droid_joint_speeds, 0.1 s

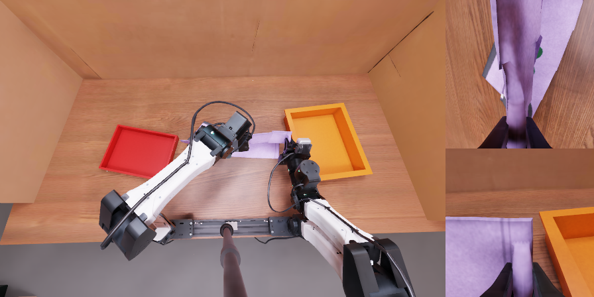R joints 7 64 5 45 6 2, 316 -234 145, 97 0 -25, 0 -100 -1, 11. L joints -43 96 81 -57 -18 48, 307 36 183, 43 2 -90, -90 -3 -43, 11. Camera 63 32 796, 33 -1 -94, -2 -100 0

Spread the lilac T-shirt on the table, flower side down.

[-0.05, 1.02, 0.21, 1.07, -0.04, -0.05, 1.00, 0.26, 0.35, 0.60, -0.14, 0.09, 0.25, 1.00]
